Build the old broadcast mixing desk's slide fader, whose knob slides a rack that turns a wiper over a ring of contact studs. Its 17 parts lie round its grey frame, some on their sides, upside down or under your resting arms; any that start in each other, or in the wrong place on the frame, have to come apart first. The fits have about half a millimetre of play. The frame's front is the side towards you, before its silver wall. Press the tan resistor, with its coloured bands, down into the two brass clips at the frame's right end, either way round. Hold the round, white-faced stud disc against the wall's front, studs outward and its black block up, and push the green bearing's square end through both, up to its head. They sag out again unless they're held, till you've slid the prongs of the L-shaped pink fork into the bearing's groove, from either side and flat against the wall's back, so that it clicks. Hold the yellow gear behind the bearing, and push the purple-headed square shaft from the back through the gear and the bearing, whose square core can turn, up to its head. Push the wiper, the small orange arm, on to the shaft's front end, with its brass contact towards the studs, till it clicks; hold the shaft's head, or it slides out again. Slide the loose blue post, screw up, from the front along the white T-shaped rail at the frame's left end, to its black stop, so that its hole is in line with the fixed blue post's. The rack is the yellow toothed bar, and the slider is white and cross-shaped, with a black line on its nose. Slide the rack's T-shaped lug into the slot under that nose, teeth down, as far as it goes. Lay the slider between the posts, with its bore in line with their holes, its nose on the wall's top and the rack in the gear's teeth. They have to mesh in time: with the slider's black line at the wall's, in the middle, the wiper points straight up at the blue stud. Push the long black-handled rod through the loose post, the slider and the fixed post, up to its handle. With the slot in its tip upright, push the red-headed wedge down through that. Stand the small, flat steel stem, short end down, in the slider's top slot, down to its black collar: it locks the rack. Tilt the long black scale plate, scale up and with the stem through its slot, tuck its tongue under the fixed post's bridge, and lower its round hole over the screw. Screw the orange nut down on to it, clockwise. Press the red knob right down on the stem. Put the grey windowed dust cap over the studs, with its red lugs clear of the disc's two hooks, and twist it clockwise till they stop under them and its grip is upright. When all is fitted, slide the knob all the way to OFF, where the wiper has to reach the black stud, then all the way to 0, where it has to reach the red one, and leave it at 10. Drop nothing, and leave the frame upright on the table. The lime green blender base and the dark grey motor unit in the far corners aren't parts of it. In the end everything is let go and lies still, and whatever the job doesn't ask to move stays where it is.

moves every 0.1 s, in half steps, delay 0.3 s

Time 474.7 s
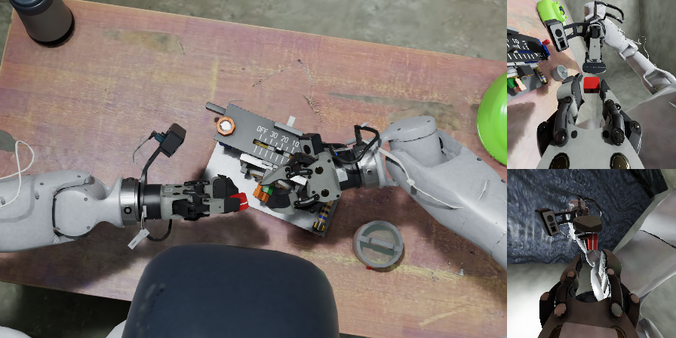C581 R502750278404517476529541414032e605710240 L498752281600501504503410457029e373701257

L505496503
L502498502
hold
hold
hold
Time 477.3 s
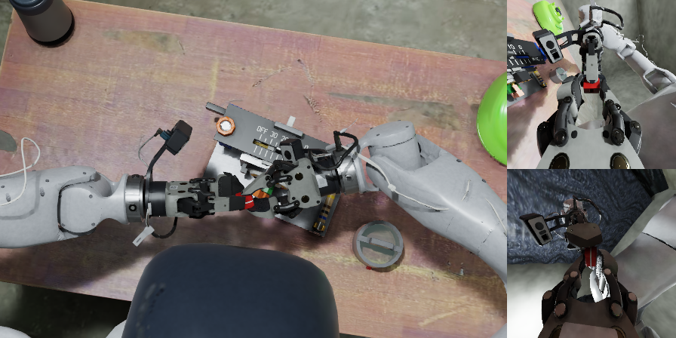C581 R494750275405516475530542414020e602712242 L499750281600500503501411455029e375702258

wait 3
L500498500500500498514
L500498500500500498508
L500500500500502500506
hold
hold
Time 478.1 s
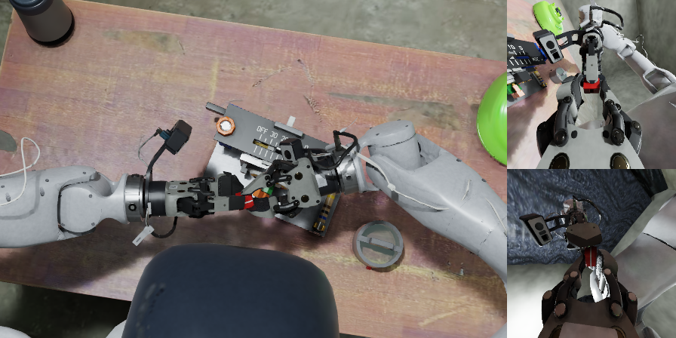C581 R494750275405517475530541414020e602712242 L499750281600499503501411455037e375702258

hold
L485500499
L473500497
L478502500
L481502498
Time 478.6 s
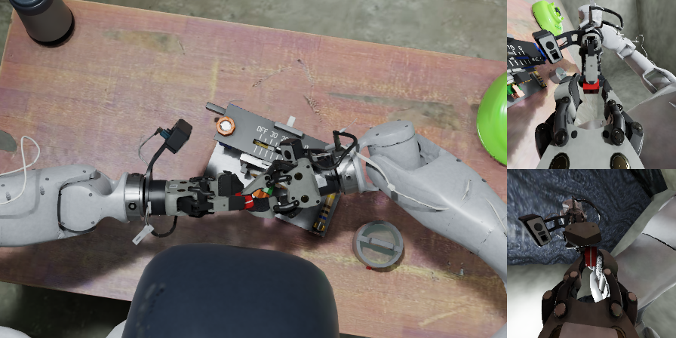C581 R494751275405517475530541414020e602712242 L498750281600499502500411455037e374701257

L481500498
L481502498
L483502497
L487502496
L487502498
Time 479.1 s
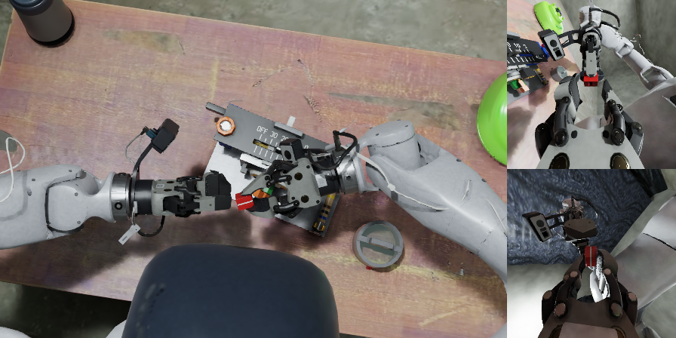C581 R494750275405517475530541414020e602712242 L493750281600499503501411455037e372699255

L487502498
L485502499e491504484
L489502498e493504485
L494502499
hold
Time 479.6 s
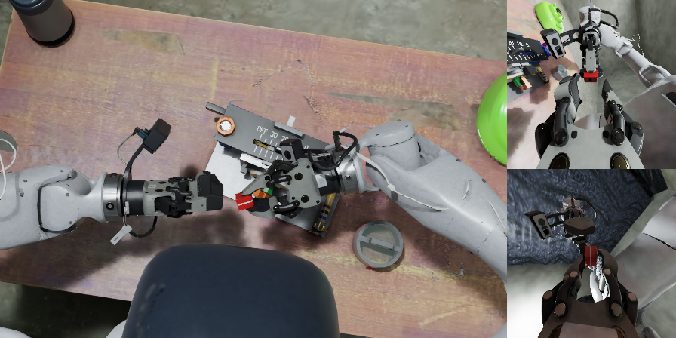C581 R494750275405517475530541414020e602712242 L490750281600499502500411455037e371699253

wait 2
R505508507506496491490
R509516515511494482490
R509518525515492475490
R509520527519490470490
R510520529520490467490
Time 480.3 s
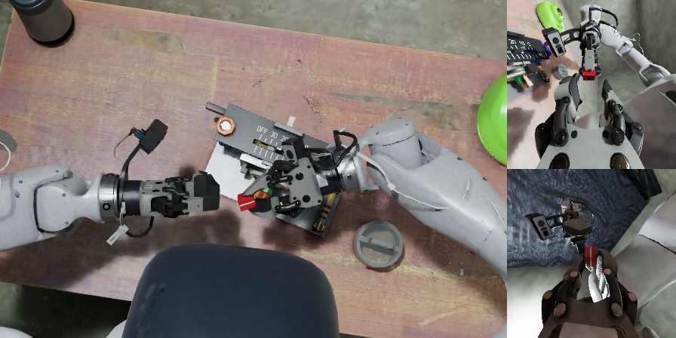C581 R495753276407524473535542416020e602710243 L489750281600500503501411455037e370699252

R512520528520490467490
R512520528520490467490
R510520529520490467490
R509520527520488467490e476450533
R509520527520488467490e474446534
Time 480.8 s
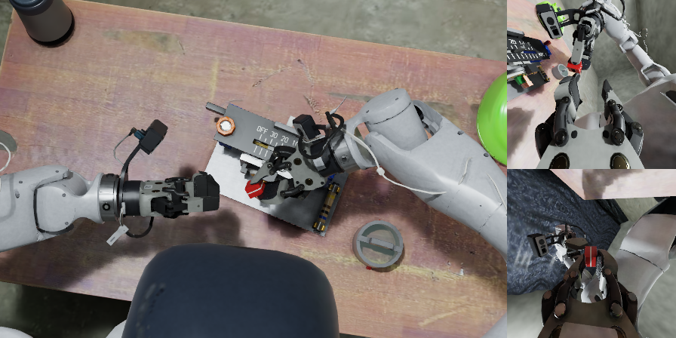C581 R499761282421555472554541427020e599702249 L489750281600500503501411455037e370699252

R512520530522490467490
R512520528520490467490
R511520524518488468490
R509520527520488467490e458448533
R509520527520488467490e453442532
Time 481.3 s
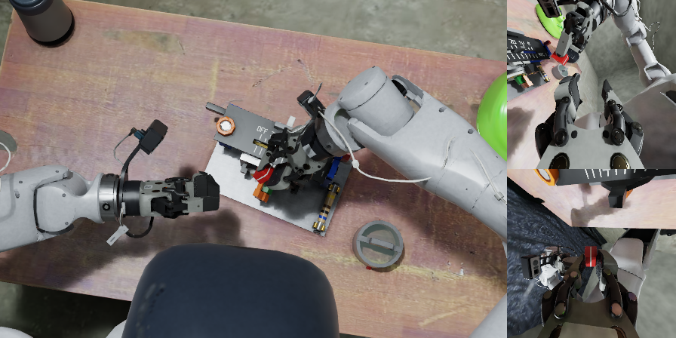C581 R503769289444580478572534439020e593693256 L489750281600500503501411455037e370699252

R516520527519488464490
R514522528520490466490
R509522527520488467490
R509522525518488468490e440460524
R509520525518488468490e435458523
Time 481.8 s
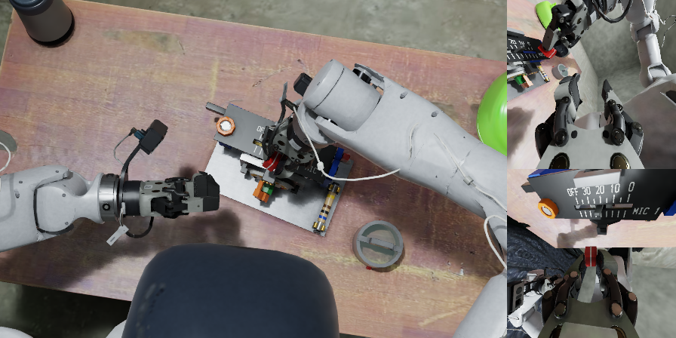C581 R508776296473596490585519451020e583684263 L489750281600500503501411455037e370699252

R510510518514492477490
R502510512509494484490
R507514515509494484490e455476511
R502514512509494484490e449470510
R507506513509494486490
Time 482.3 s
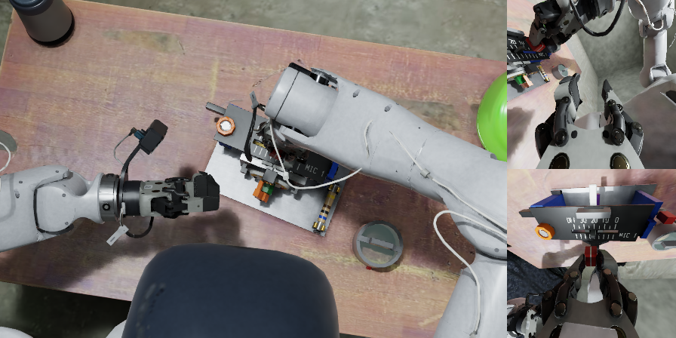C581 R511781301494600500591505458020e573678267 L489750281600500503501411455037e370699252

R501506506505496493490
R501510504e474484503
R500514502e468480502
R503512504
R500508502
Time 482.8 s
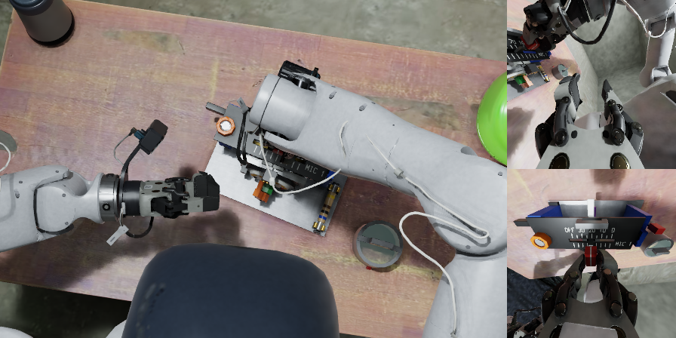C581 R512785303503600505592499461020e565675268 L489750281600500503501411455037e370699252

R498504500
Re484488499
Re484486499
R501498504
hold
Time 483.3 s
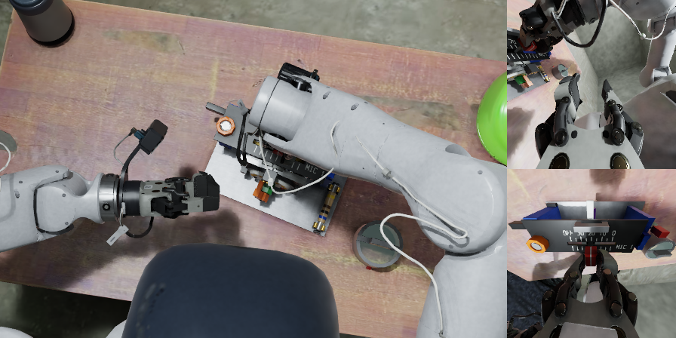C581 R512787303503600505592499461020e562673269 L489750281600500503501411455037e370699252

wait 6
R500500500
R500502500
Re484488499
Re484488499
R504502501
R500506500
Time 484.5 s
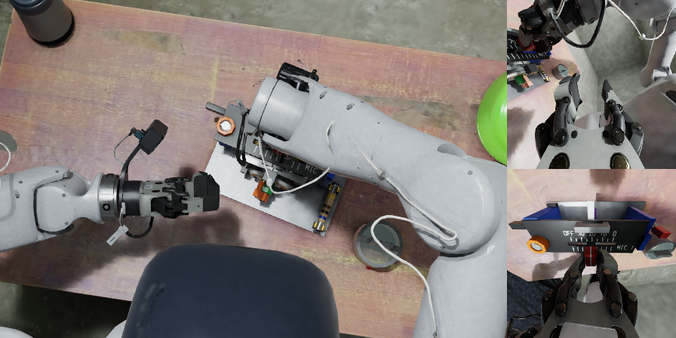C581 R512788303503600505592499461020e559672269 L489750281600500503501411455037e370699252

R500510500
R500510498e473490499
R502510498e469486498
R505506503
R502508502
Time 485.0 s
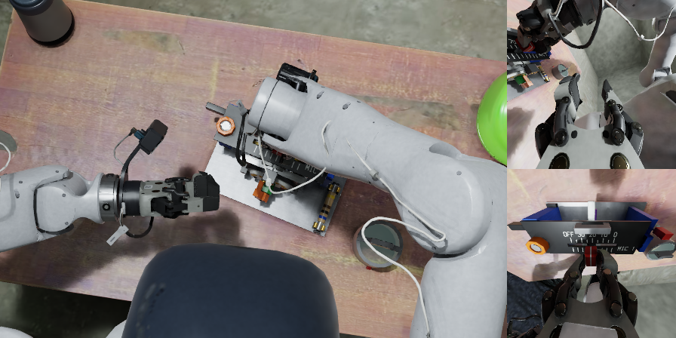C581 R512789303503600505592500461020e557671269 L489750281600500503501411455037e370699252

R500508500
R500506498e486496501
R500504498e487494498
hold
hold
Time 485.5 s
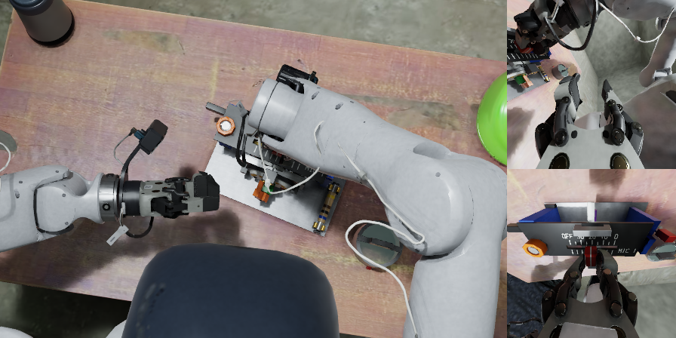C581 R512790303504600506592499461020e553670269 L489750281600500503501411455037e370699252

hold
R502506500
R500512500
R500514498
R500512498
R500512500
R500512500
